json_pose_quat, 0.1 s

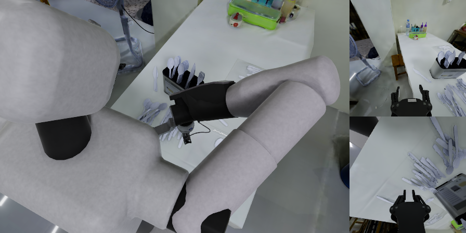R 302 -88 57, 21 1 -98, 78 60 17, 21. L 465 314 146, 77 -24 -59, -28 -96 3, 70. Camera -64 -215 839, 47 22 -85, 43 -90 0
{"right": {"position": [0.302, -0.088, 0.057], "rotation": [0.092, 0.442, 0.891, 0.051], "gripper": 0.021}, "left": {"position": [0.465, 0.314, 0.146], "rotation": [0.076, 0.884, -0.122, 0.446], "gripper": 0.070}}

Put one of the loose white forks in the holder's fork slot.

{"right": {"position": [0.299, -0.084, 0.053], "rotation": [0.093, 0.374, 0.922, 0.044], "gripper": 0.020}}
